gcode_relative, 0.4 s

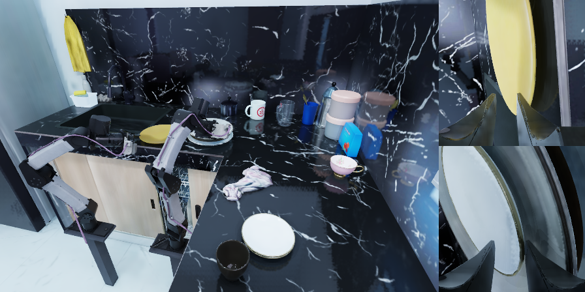R 317 -295 67, 77 -22 -60, -61 4 -79, 24. L 216 12 56, 73 -61 -30, -30 11 -95, 16. Camera -626 -579 549, 85 20 -49, 23 -97 0

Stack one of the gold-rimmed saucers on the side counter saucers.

T1 G91 G1 X2.2 Y-0.5 Z2.0 A0.3 B-0.1 C0.0 S0.0
T2 G91 G1 X0.0 Y0.0 Z0.0 A0.0 B0.0 C0.0 S15.8
